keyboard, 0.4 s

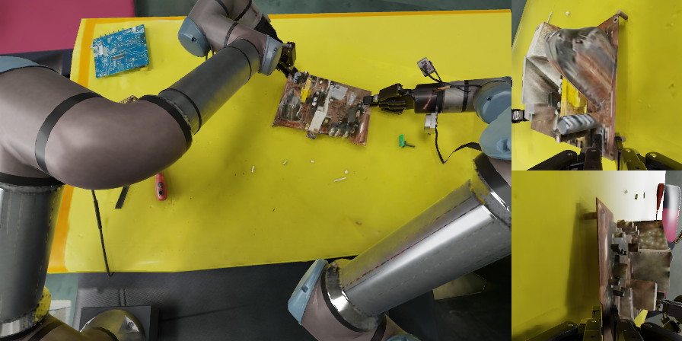R 328 708 401, -85 49 21, -49 -87 2, 13. L 112 704 487, 65 70 -28, -65 71 27, 16. Camera 748, 2 96 27, 100 -2 0

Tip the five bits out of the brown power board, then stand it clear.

R> d18 r13 s6 k1 z16 L> a14 r18 w5 z20
